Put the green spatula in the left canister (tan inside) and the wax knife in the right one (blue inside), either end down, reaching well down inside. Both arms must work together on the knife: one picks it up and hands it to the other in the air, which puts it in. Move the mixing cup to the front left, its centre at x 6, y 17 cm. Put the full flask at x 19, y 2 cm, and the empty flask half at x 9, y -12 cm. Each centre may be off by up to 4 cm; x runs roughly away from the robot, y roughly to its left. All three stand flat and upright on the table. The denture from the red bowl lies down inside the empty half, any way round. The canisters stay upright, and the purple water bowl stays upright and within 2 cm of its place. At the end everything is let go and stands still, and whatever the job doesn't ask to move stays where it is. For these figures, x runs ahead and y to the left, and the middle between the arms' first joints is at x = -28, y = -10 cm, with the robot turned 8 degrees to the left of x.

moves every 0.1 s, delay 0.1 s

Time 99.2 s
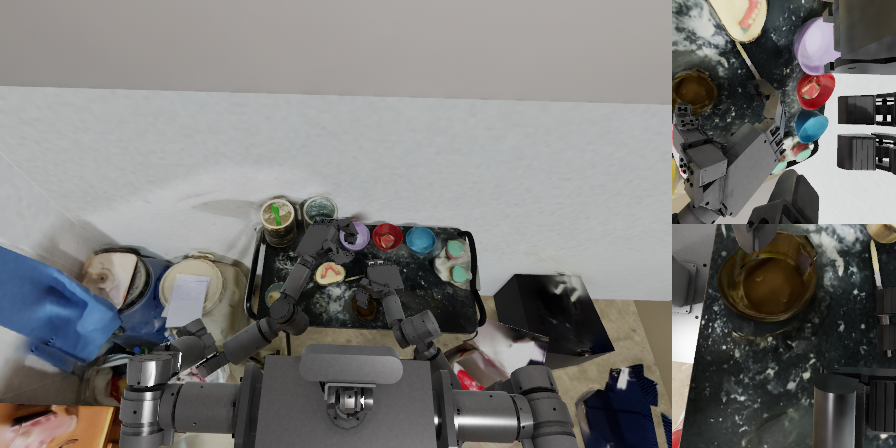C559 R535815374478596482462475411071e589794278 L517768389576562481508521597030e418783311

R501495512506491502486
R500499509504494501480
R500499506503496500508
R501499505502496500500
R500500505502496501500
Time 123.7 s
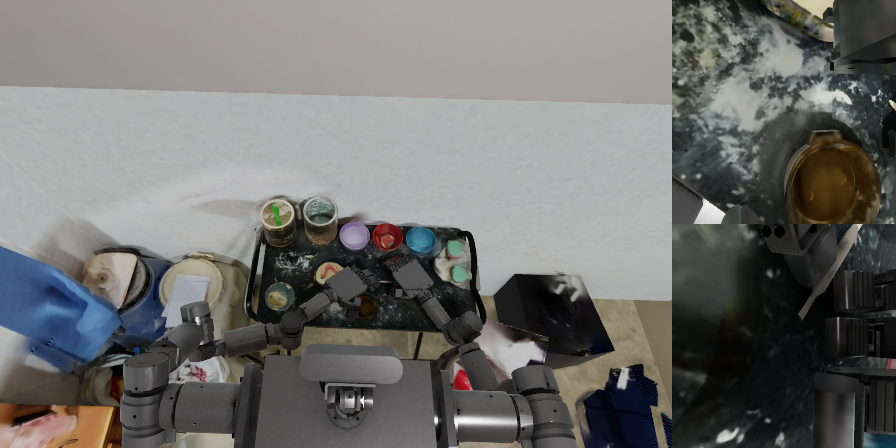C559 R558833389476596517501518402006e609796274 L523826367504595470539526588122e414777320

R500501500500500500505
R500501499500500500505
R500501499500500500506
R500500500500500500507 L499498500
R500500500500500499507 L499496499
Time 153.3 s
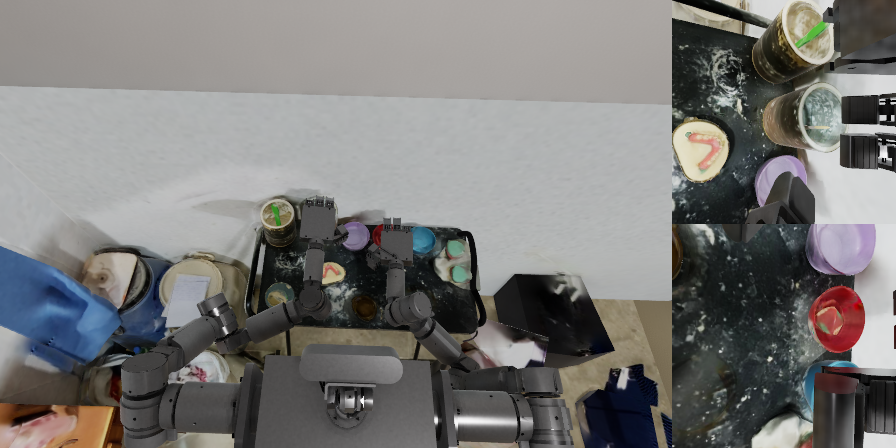C559 R547794398488599512440502420122e592787302 L499770409517597514463493593035e433769324

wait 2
R496504504499499501500e502498506
R488514511495499504500e504490520
R485523518491500507500e505482533
R491526523488502508500e506476538
R500520523489504507500e506475535
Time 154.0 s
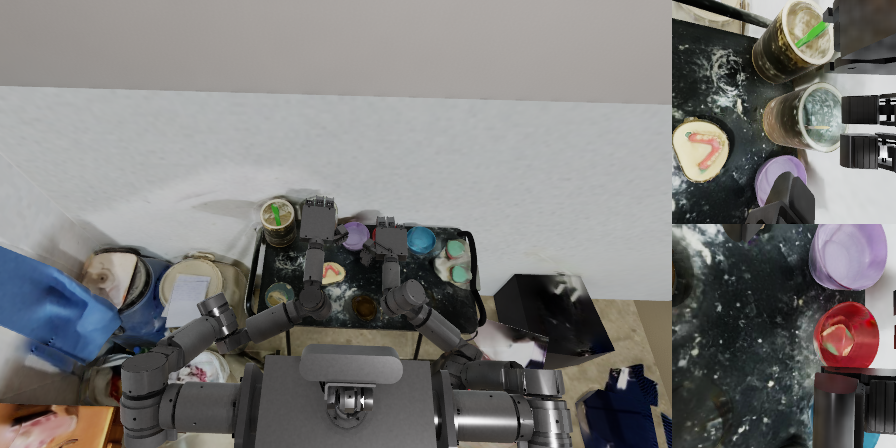C559 R542801404479598503441489420122e594783310 L499770409517597514463493593035e433769324

R503511515493504505500e504482523
R502504506497502501500e501493509
hold
hold
hold
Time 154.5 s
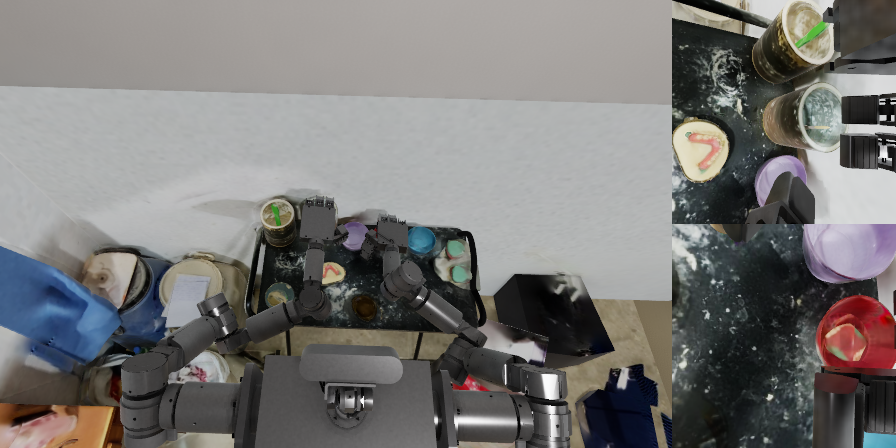C559 R543806409473596495438479424122e596776319 L499770409517597514463493593035e433769324

hold
R500508500501501499500e501500501
R501524502502502497500e501497504
R506534504502502494500e501495507
R508527504502502495500e501495506
R504511502e500498502
R501502500
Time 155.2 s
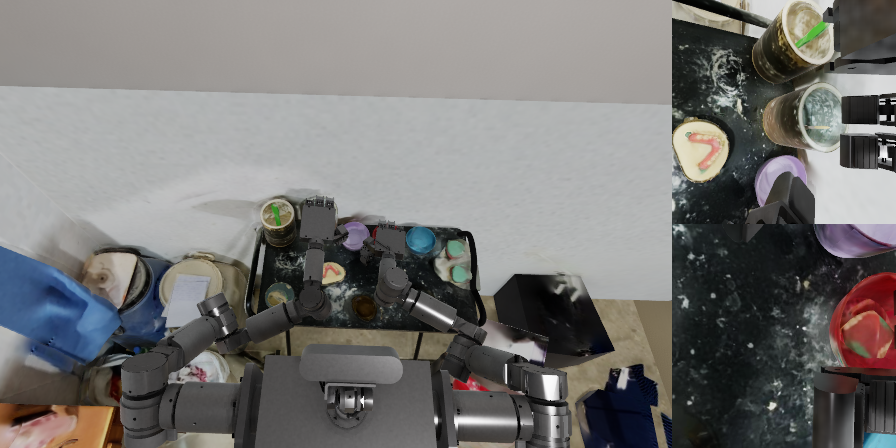C559 R544818410479598498434485426122e596775321 L499770409517597514463493593035e433769324

hold
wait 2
R501503501500500498500
R502507501500500497500
R503506502
R502504502e496509489
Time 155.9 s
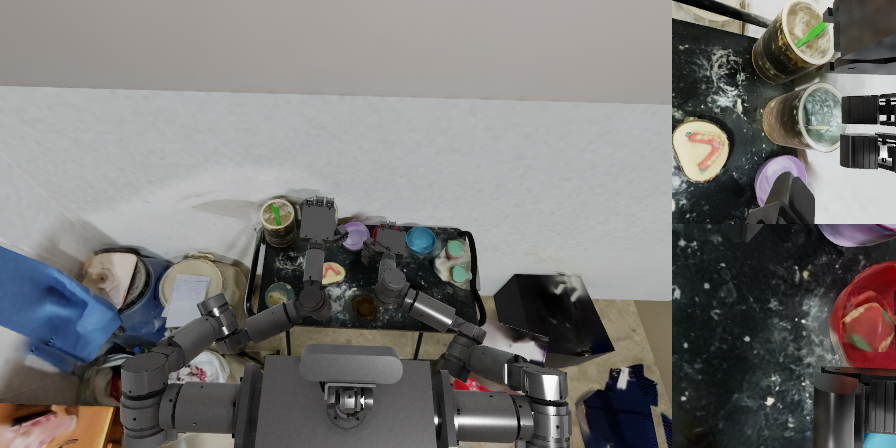C559 R545819411482598499434487426122e596775321 L499770409517597514463493593035e433769324

R505503503e497510487
R506504504
R507505505
R506505504
R503505502
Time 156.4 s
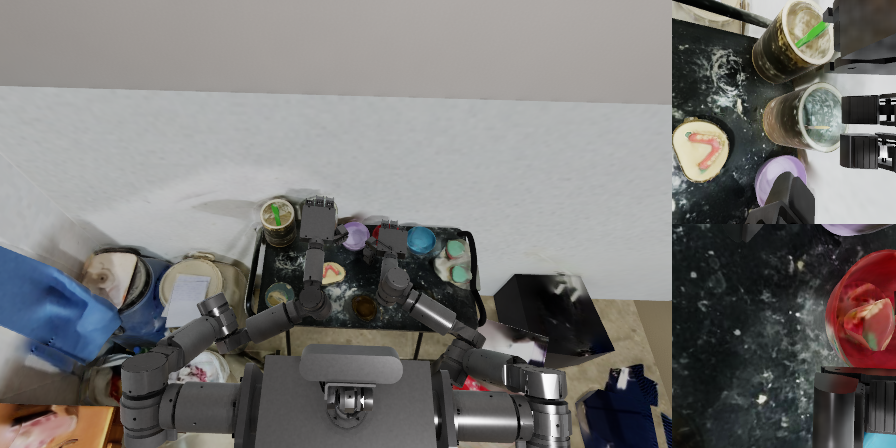C559 R548821413482598499434487426123e595777318 L499770409517597514463493593035e433769324

R500503500e496504494
R499505499e495505492
R498508499
R499500500
R500492500
